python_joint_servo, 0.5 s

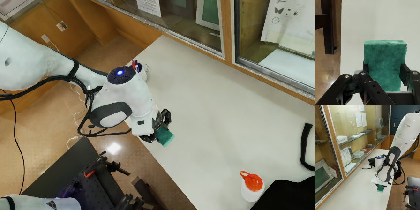R joints 21 24 -20 -143 23 162 68, 447 -23 93, -3 0 -100, 100 2 -3, 49. Camera 388 -391 714, 18 61 -78, 70 -63 -33
arm.servo_j([0.364, 0.416, -0.341, -2.497, 0.407, 2.834, 1.187])
arm.gripper.move(0.049)

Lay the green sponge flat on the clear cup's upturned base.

arm.servo_j([0.601, 0.359, -0.249, -2.477, 0.223, 2.815, 1.144])
arm.gripper.move(0.009)
